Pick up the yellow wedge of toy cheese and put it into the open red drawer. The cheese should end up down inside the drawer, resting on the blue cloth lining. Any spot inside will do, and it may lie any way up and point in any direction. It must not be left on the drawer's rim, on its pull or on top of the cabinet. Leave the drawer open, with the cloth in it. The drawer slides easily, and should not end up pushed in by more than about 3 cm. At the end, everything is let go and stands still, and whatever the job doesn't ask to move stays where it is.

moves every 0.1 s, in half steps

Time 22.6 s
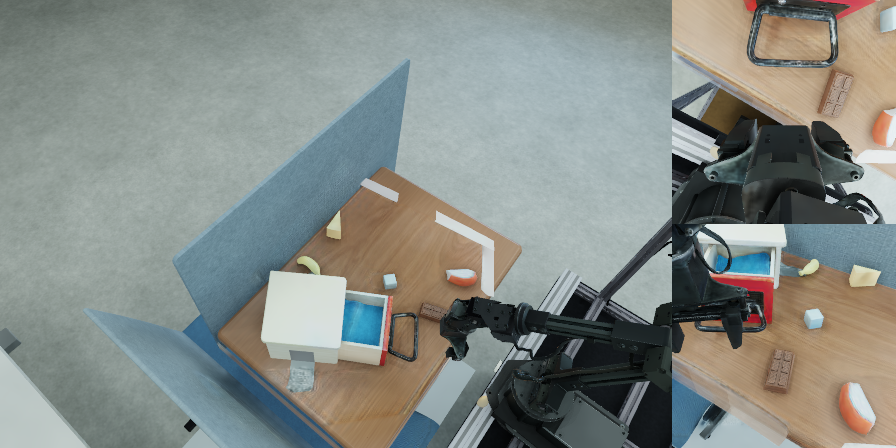C555 R553723339496599511491511401056

R490486517500510502500
R478472535501524506500
R456462562503540510500
R442462584504552512500
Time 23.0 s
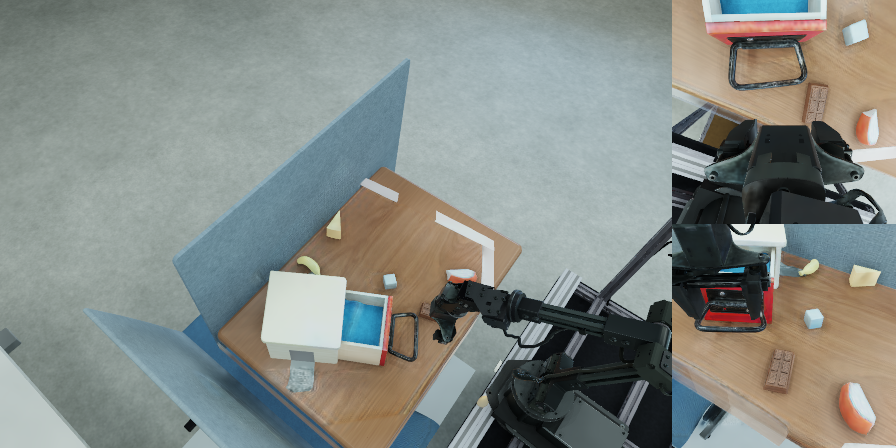C555 R545716347492598515474512404056

R430474600503558510500
R427484608503560510500
R423496609503560510500
R421502611503560510500
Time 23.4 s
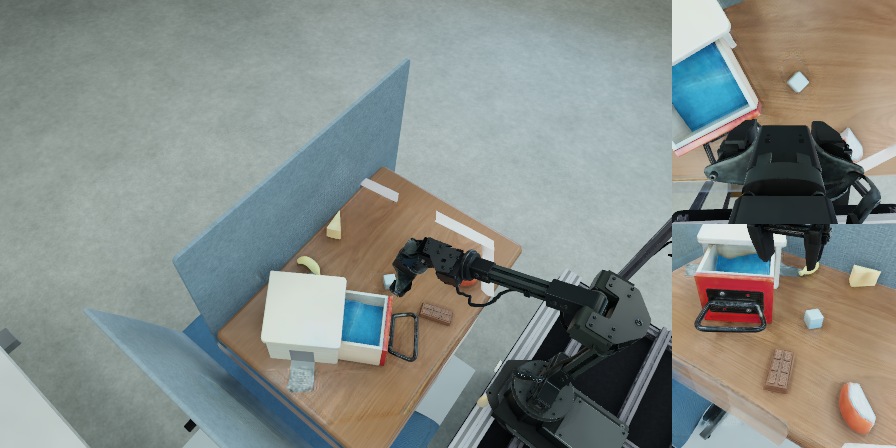C555 R529711366490597522437511423056

R421512609503558510500
R423520609503558510500
R425530608503558510500
R423536609504558512500
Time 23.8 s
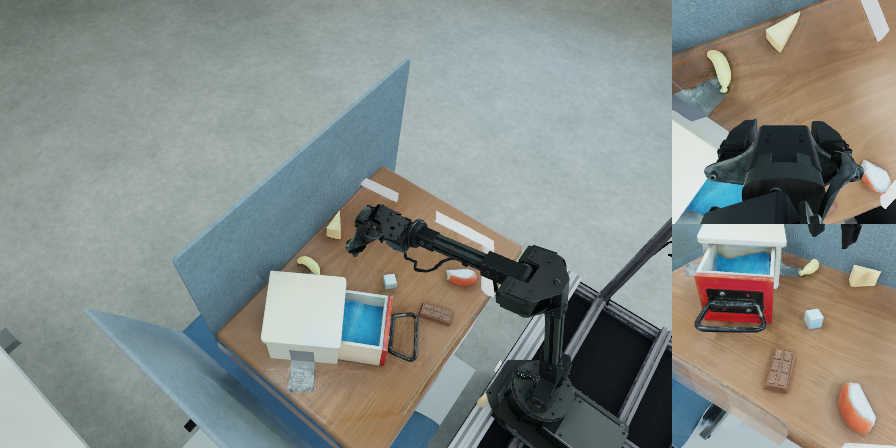C555 R511713387492595529411506454056

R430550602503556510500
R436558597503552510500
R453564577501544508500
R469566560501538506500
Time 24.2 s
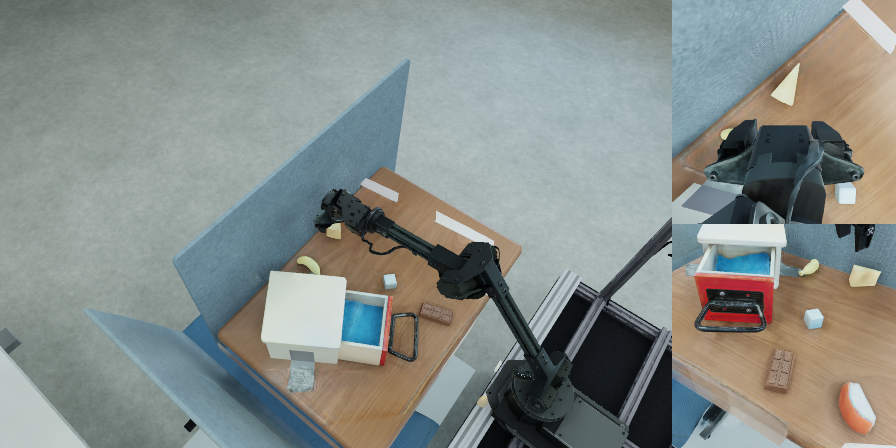C555 R498721402495594534401500485056

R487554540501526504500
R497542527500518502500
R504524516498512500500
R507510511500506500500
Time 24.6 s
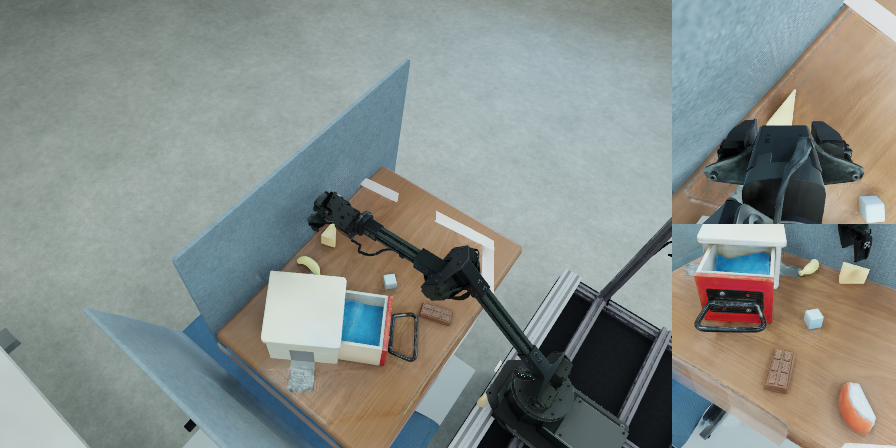C555 R495726406497594535400499494056

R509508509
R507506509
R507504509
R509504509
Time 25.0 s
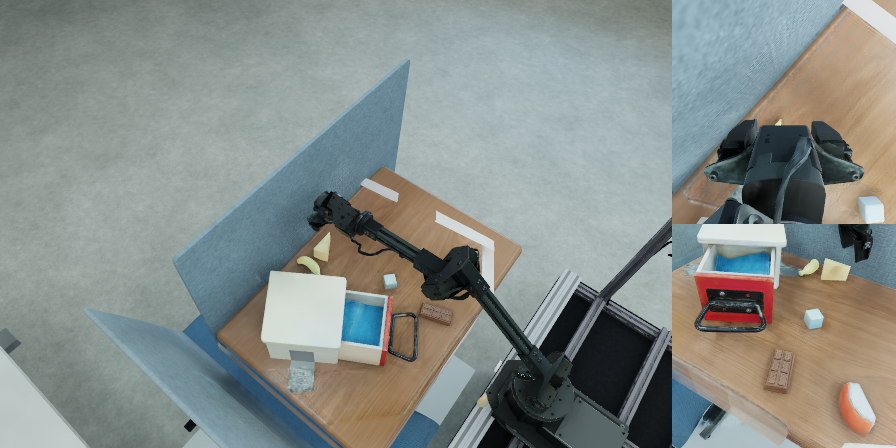C555 R495726406497594535400499494056

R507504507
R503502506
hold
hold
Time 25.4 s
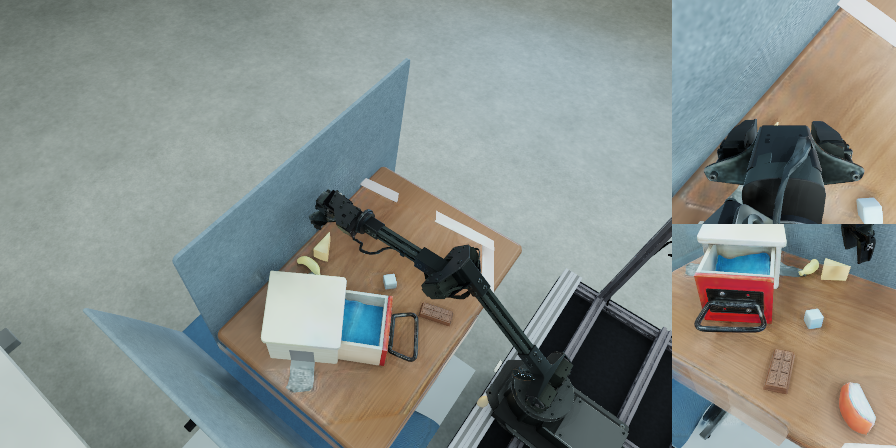C555 R496727407498594535400499496056

hold
hold
R489502477494506501500
R476504455490512501500
R464504438486514502500
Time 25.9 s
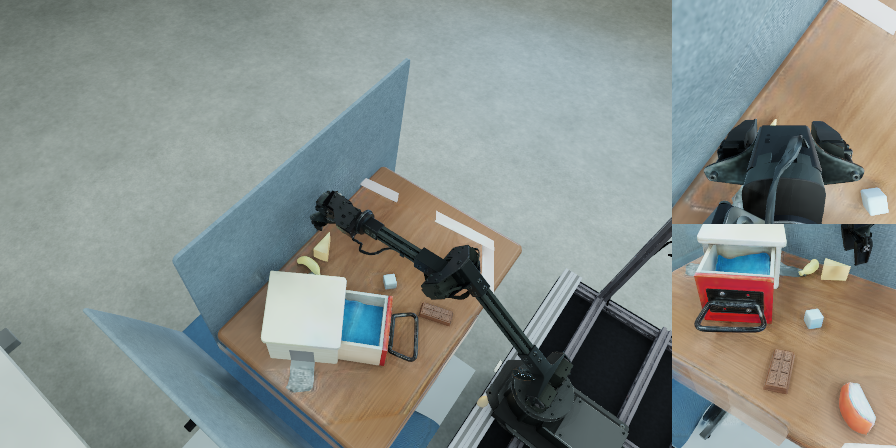C555 R497727405501595532400499505056

R454508425484512500500
R455510435488506502500
R468508454492502501500
R485504476
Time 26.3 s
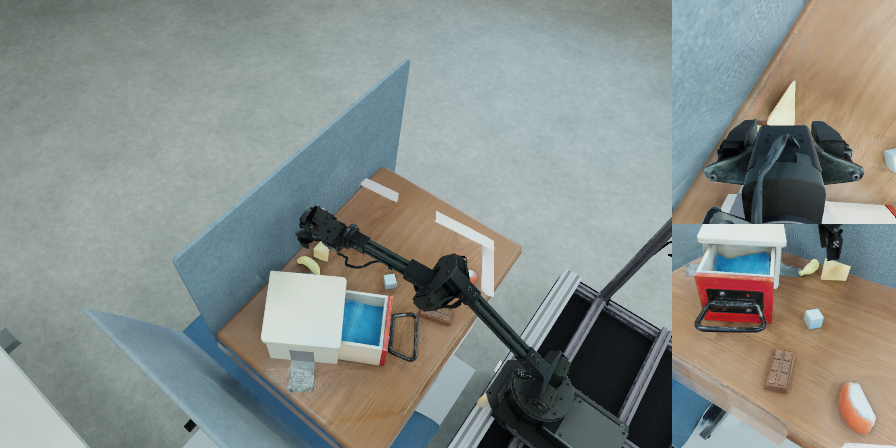C555 R490729395502596526400499510056

R493500489
R495498493
R495498493
R495498493
R495498493
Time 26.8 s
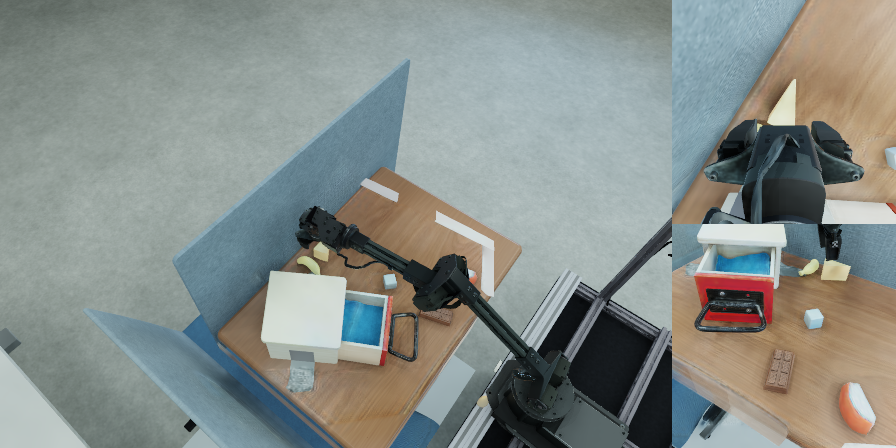C555 R490729394502597526401499510056

R495500495
R498500496
R498500496
R498502496
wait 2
R505516507
R510530517
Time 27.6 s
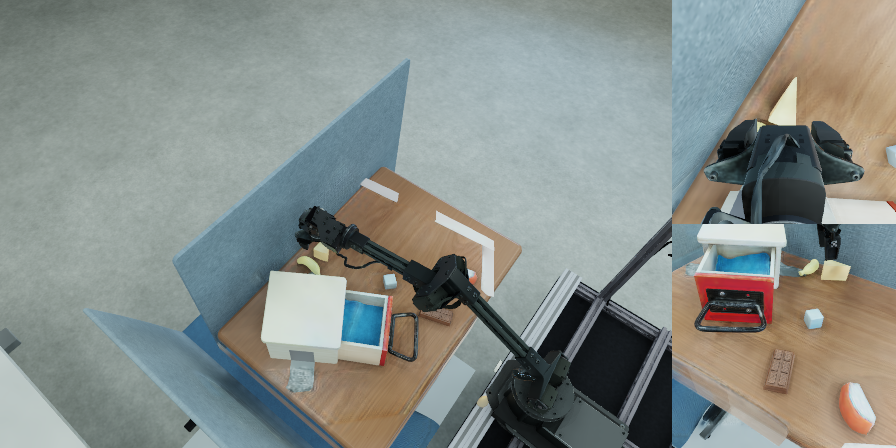C555 R490730394502597525401499510056

R510526517
R508526515
R506524513
R506524513
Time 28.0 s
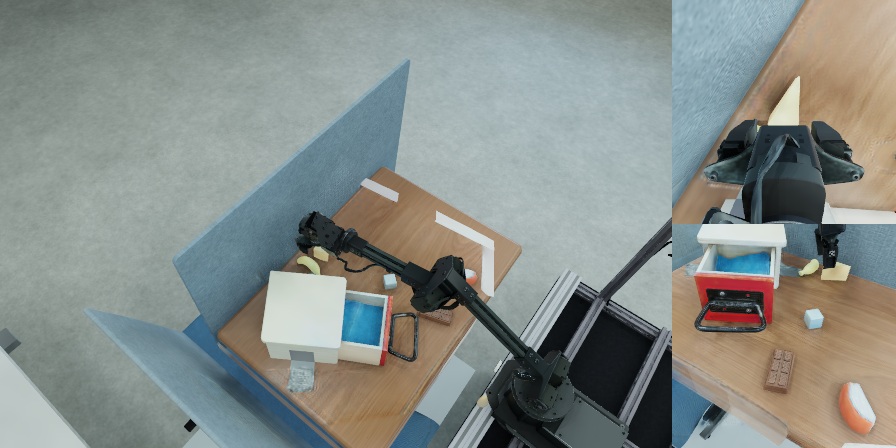C555 R489734394502597525400500509056

R506520515
R506518515
R506516515
R506516513
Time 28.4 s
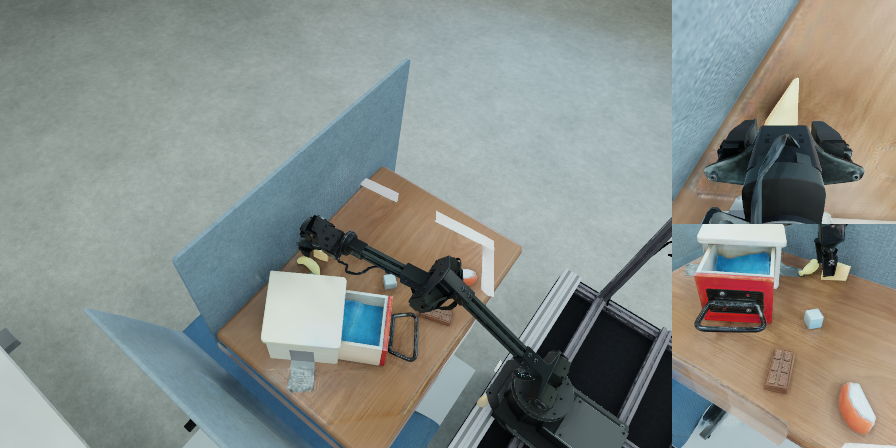C555 R490738395503597524400501510056

R504514514
R506510513
R504506512502502502495
R504500512502502504495
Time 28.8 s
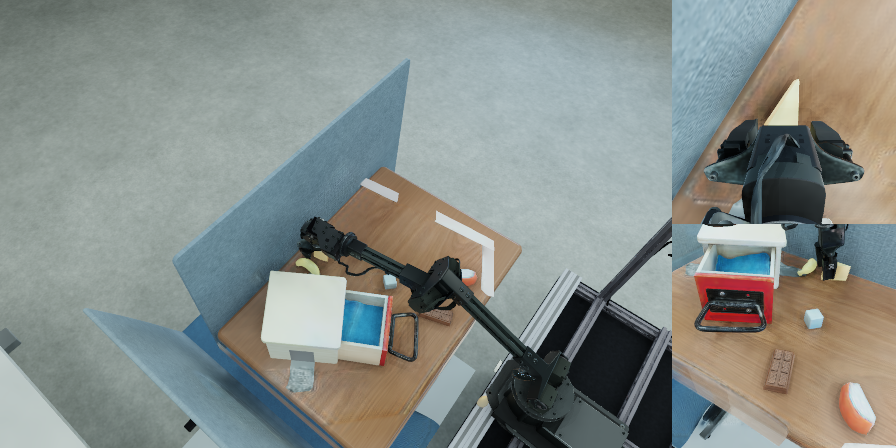C555 R490740395503597524400501509054

R504498512502500502490
R503498510502500502490
R505498509500502502490
R503498508500500502490
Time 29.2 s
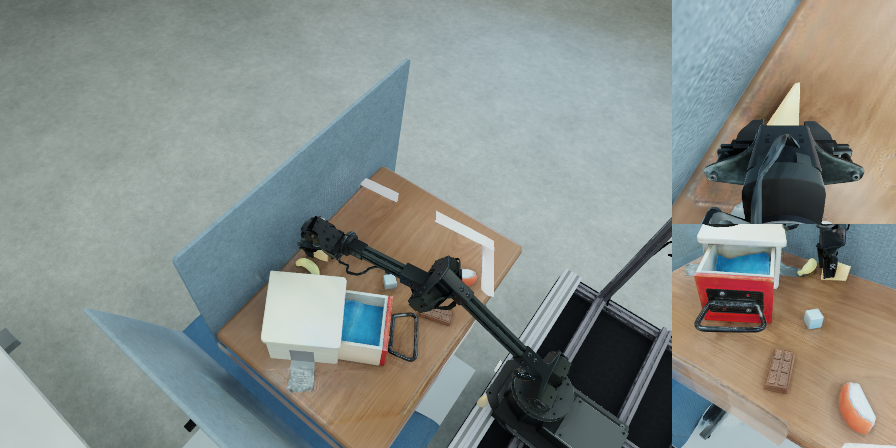C555 R490740396502597524400500510040

R501498506500500502490
R501498504502500500490
R500500500500500500490
R500500500500500500490
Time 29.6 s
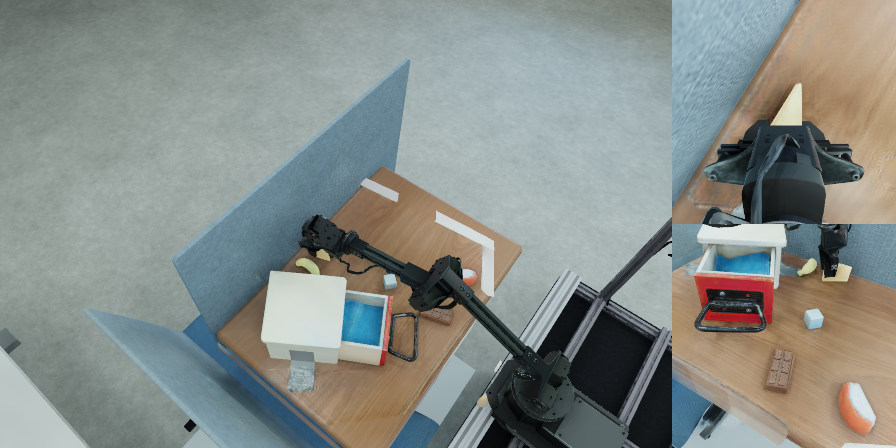C555 R491740397502597524401500510032

R500500500500500500495
R500500500500500500495
R500500500500500500495
R500500500500500500505
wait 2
R502484498500490500500
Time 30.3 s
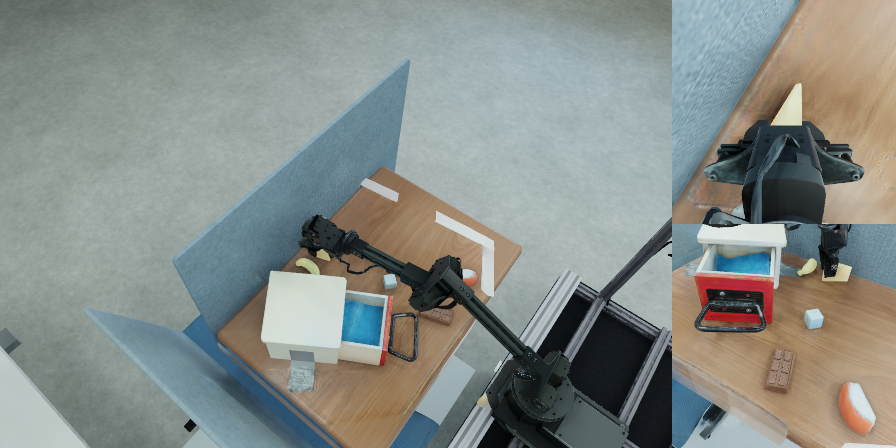C555 R491740397502597524400500509031

R503468496500480498500
R510448485498466496500
R510422481496458499500
R513408472496452501500
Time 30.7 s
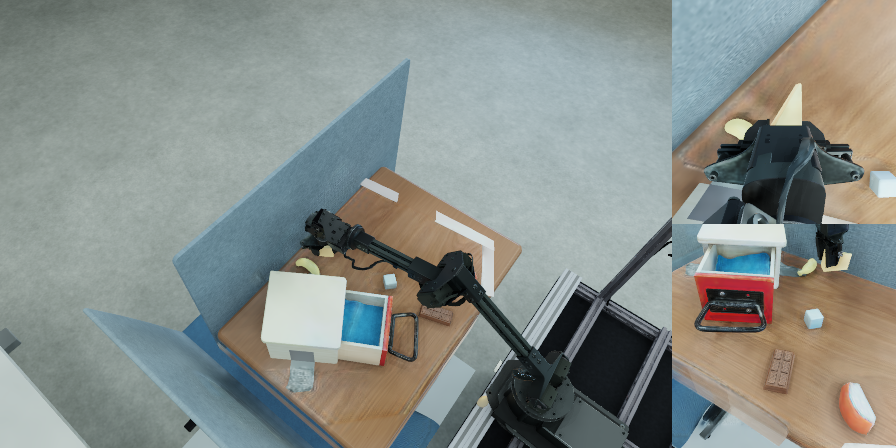C555 R492731393499598522402503482031

R517408463498450500500
R526418452498450498500
R525420446498450500500
R526430434496448501500
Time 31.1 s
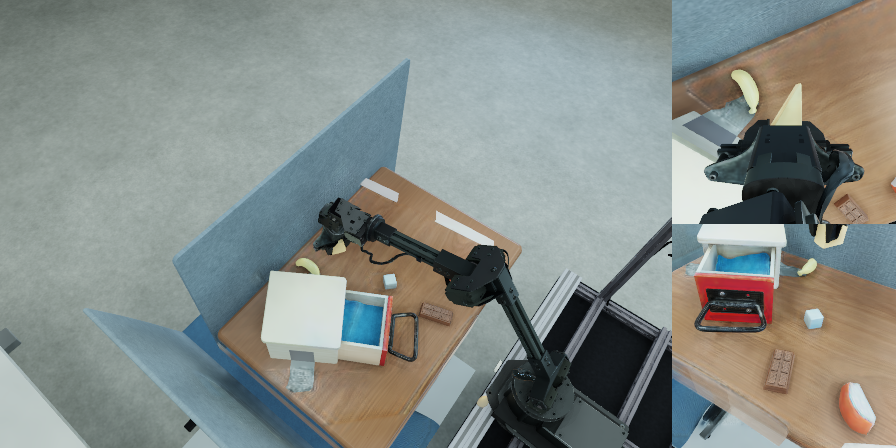C555 R499716385494598517415504448031

R527438428496448501500
R530452420498448498500
R529462412498446498500
R530474407496444501500
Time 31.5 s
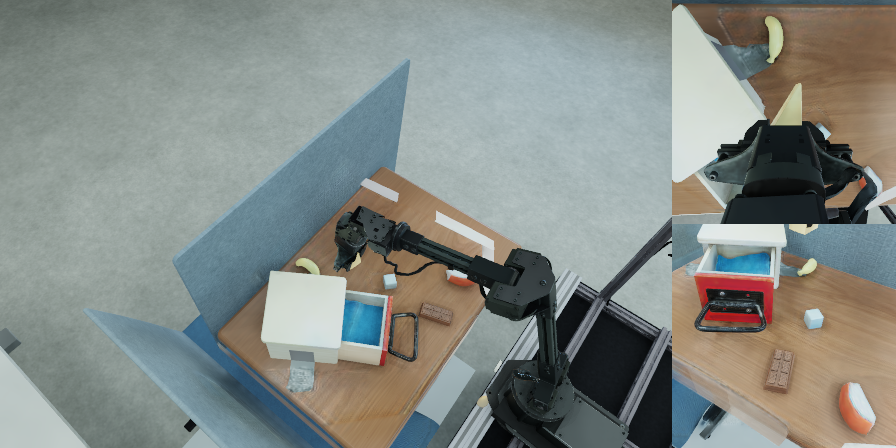C555 R506709371491599511440503420031

R532484407496446501500
R531498411498448498500
R529506416498450498500
R525512430496458499500
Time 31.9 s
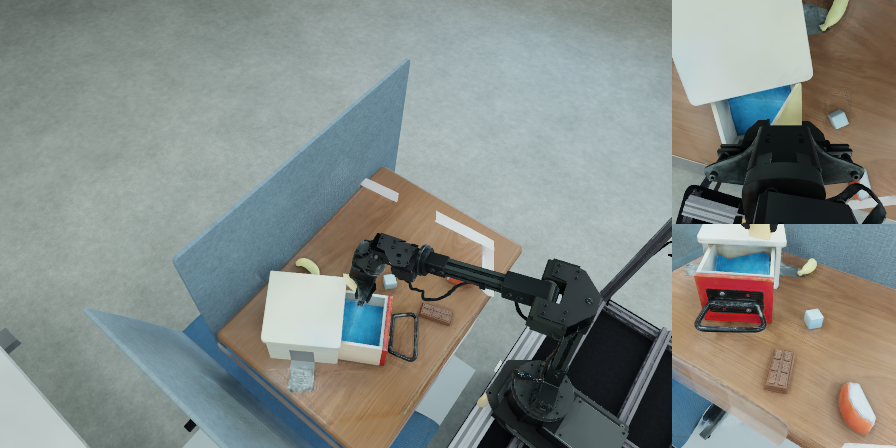C555 R513709355490599504472501404031

R519514443496466499500
R511512462498478500500
R507508473500484500500
R502502484500492500500
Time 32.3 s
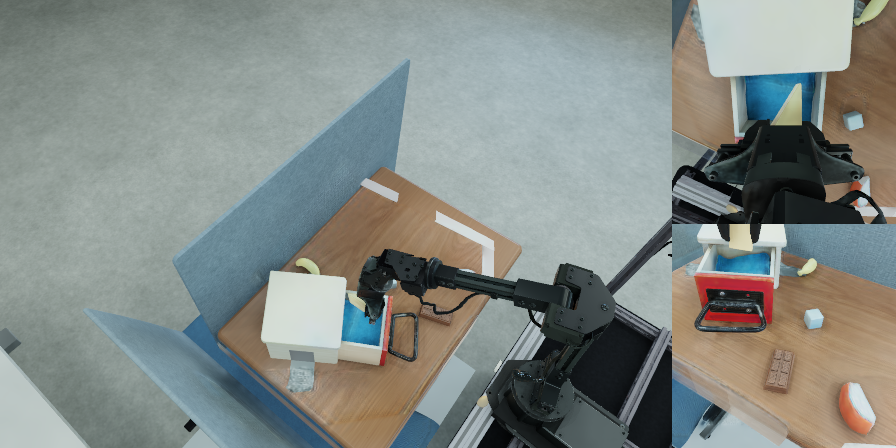C555 R515712349490600502485500401031

R501498490
R499498494
R499498494
R499498494
R499498494
R497498494
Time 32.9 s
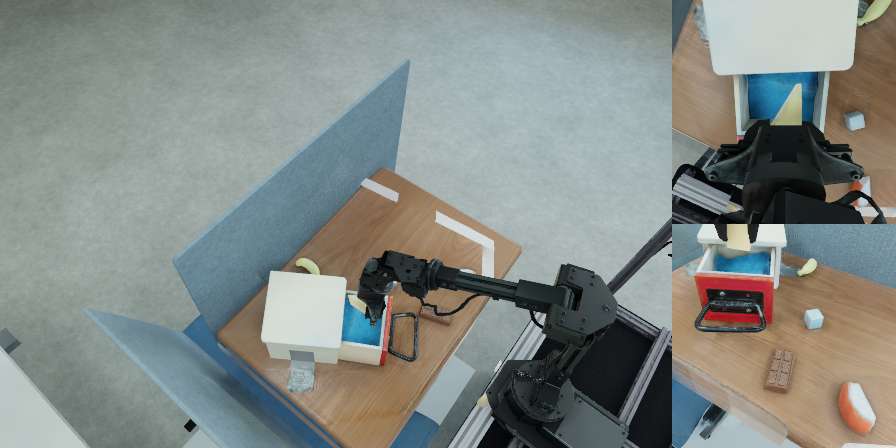C555 R515712349490600501486500401031

hold
hold
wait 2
R502518498
R501538494
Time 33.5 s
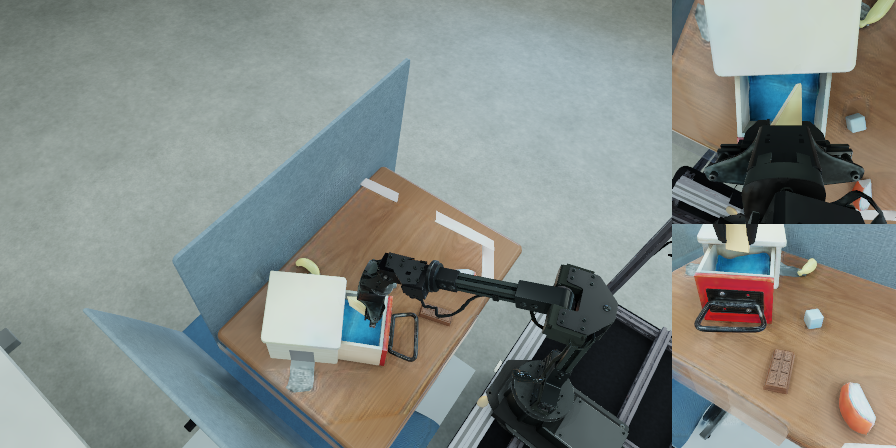C555 R515713348489599502486501401031

R503550494
R502548498
R502542500
R502528500
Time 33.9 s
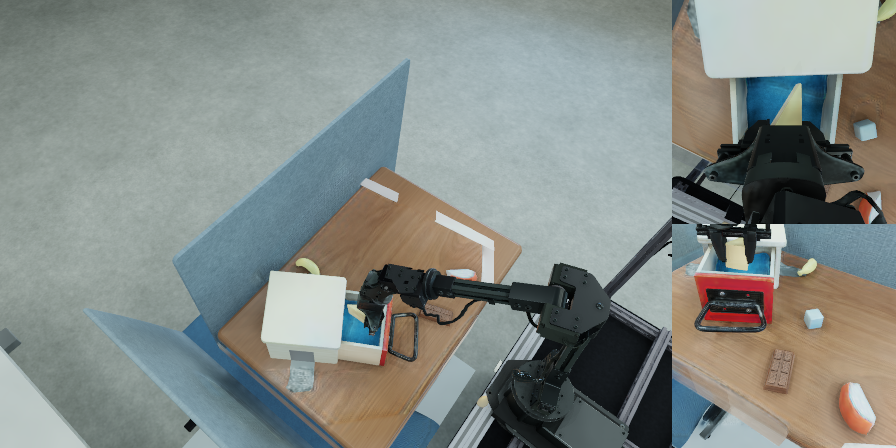C555 R515720348488599502487501401031

R502524500
R500524500
R502526500
R502522500
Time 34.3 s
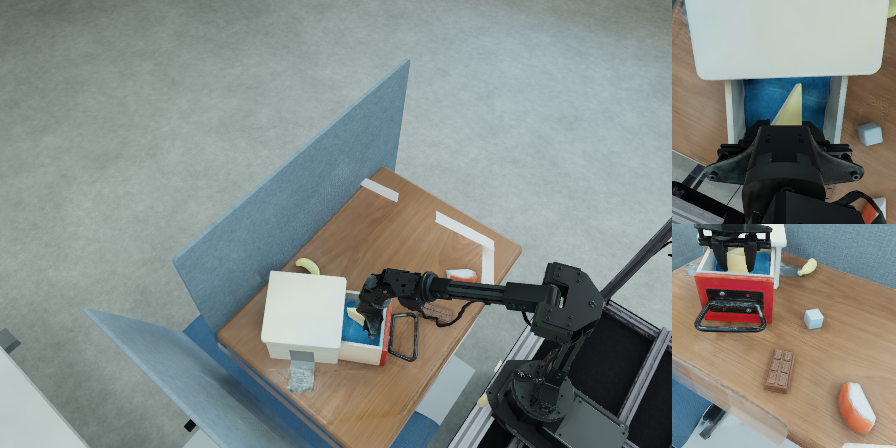C555 R515723348487599502487501401031

R502520500
R502520500
R502520500
R502516500
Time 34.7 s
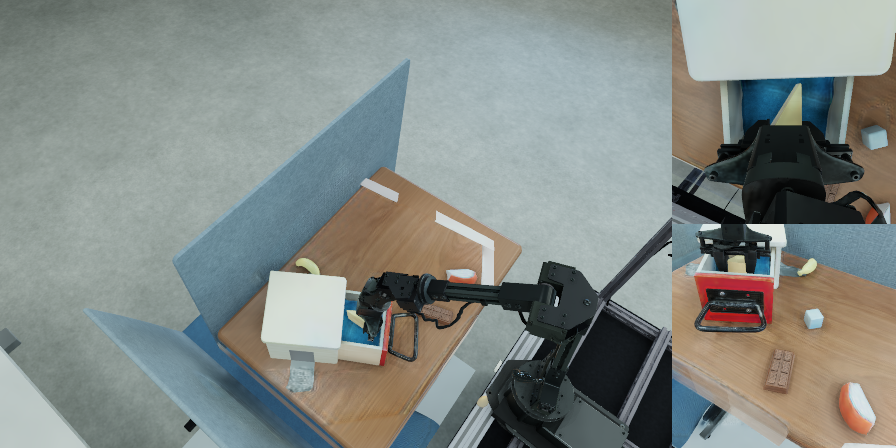C555 R515726348488599502487501401031

R500510500500498498517
R502506500500498498517
R502506500500500500511
R502506500
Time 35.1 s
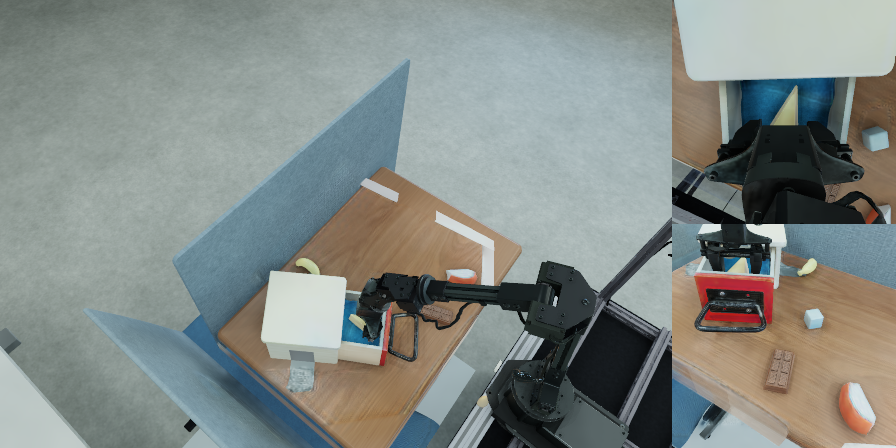C555 R515727348487599502487501401047

R502504500
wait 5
R498480500
R498462500
R500430502
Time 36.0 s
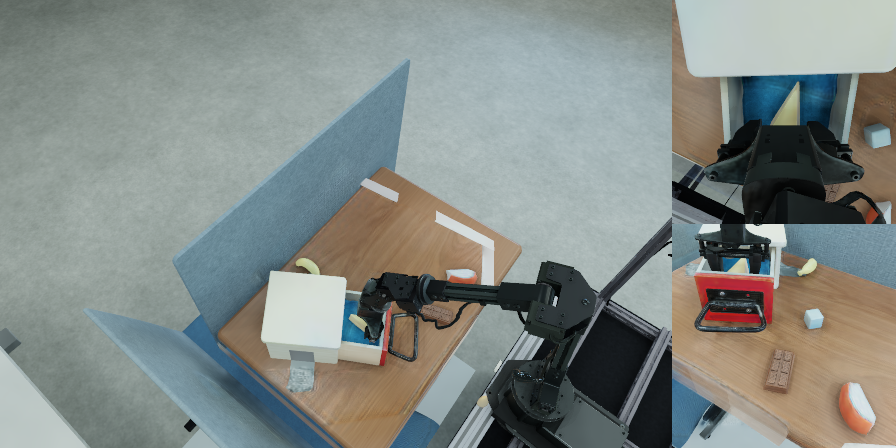C555 R516725347490600501487499401047

R500404502
R497402504
R497420504
R501456504
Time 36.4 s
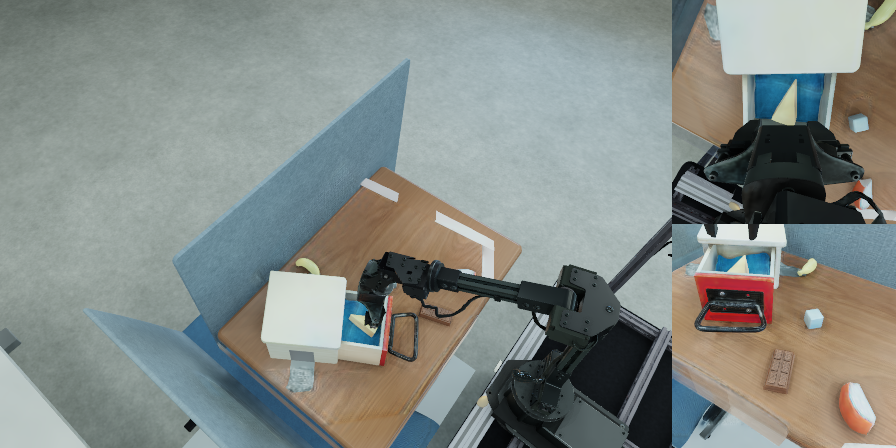C555 R515710347489599500488499401047

R501480504
R504492501
R504492501
R504494501
R502494502
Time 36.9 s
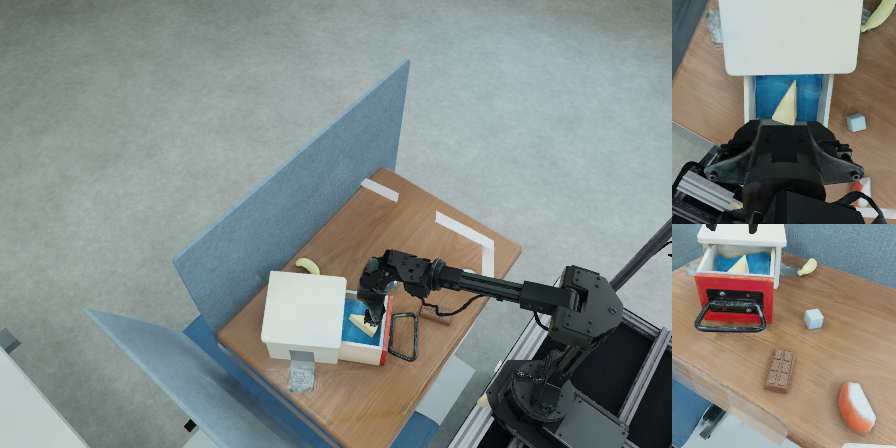C555 R515709347488599500488499401047

R502496504
R502496502
hold
hold
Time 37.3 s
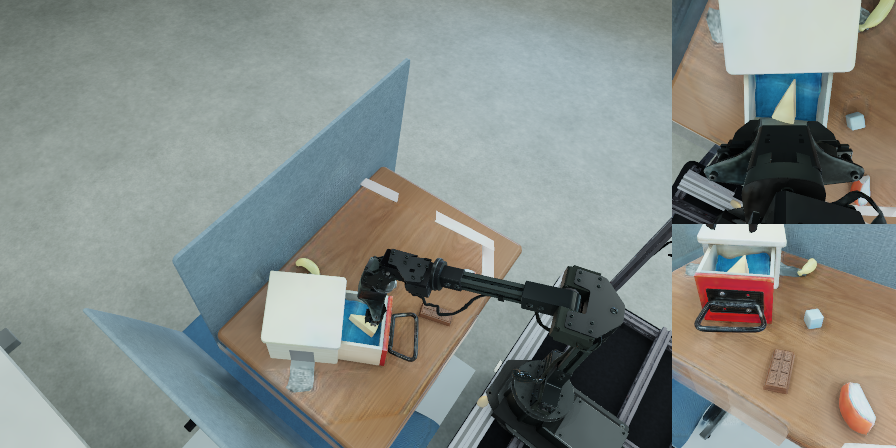C555 R515708347488599501488499401047

hold
hold
hold
hold
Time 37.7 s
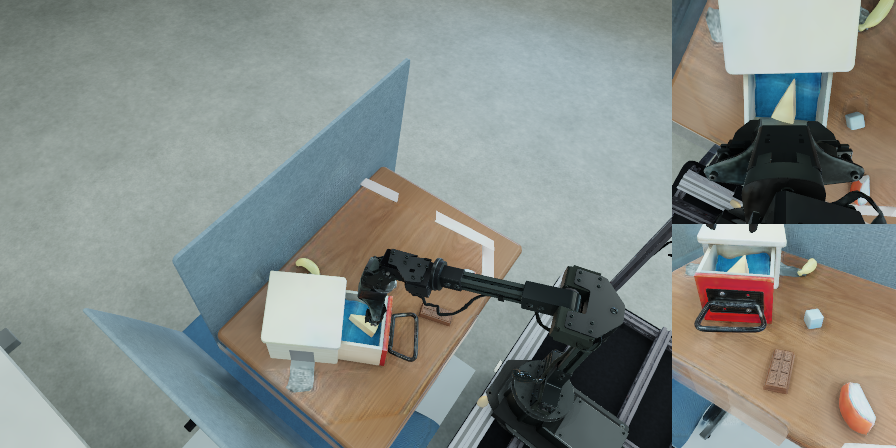C555 R515708347488599501488500401047

hold
hold
hold
hold
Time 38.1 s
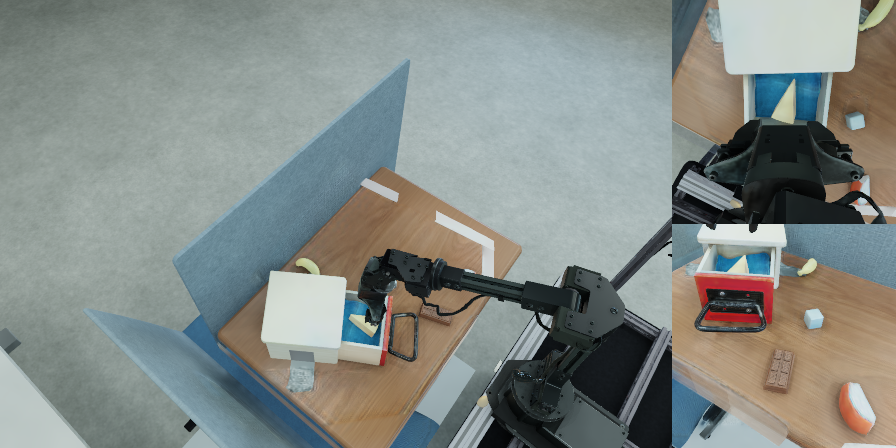C555 R515708347488599501488500401047

hold
hold
hold
hold
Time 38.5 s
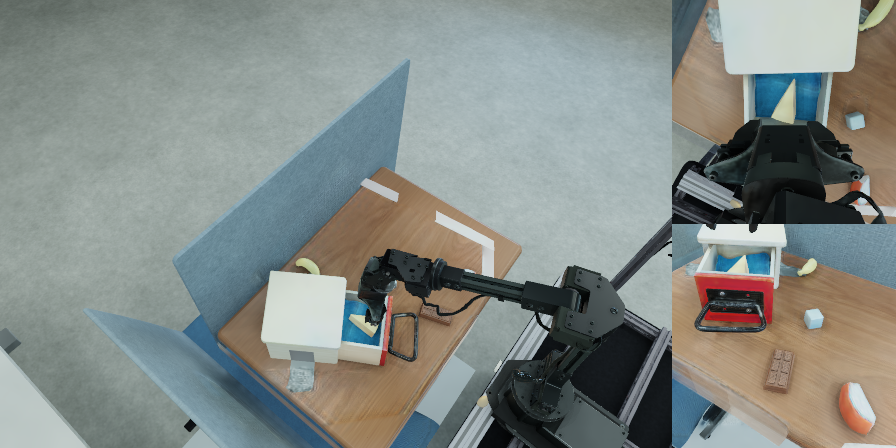C555 R515708347488599501488500401047

done
